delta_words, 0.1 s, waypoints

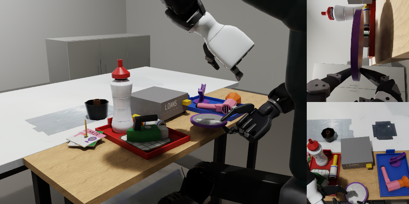R 203 315 814, -96 -10 -27, -10 99 -3, 7, tips 20 78 203, 16 109 200, 3 69 135, -20 76 137, -43 84 138. L 198 151 766, 27 74 62, 67 32 -67, 61, tips 4 74 186, 9 155 181, 20 97 133, 42 104 129, 65 111 125. Camera 349, 0 29 96, 100 0 0

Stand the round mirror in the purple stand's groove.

R right 2 up 33 away 12 tipaway 6 ccw 5 tipleft 2 close 7t500499500i500500500l500500500 L right 0 tipaway 0 open 2t500502500i500498500l500500500
